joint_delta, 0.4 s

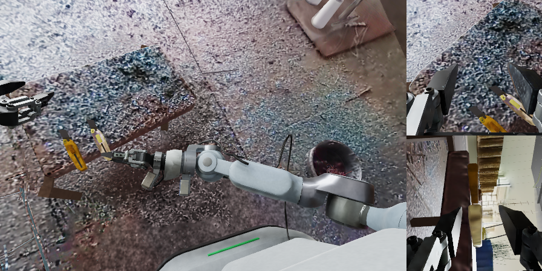R joints -47 81 -33 68 -79 15 23, 368 290 259, 33 95 2, -1 -2 100, 41. L joints 63 29 2 -117 -91 0 10, 469 356 466, 66 -33 -68, -51 -85 -9, 53. Camera 191 161 864, 28 -23 -93, -26 -95 16

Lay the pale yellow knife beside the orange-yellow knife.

R501500500498501500499459 L500500500500500500500501
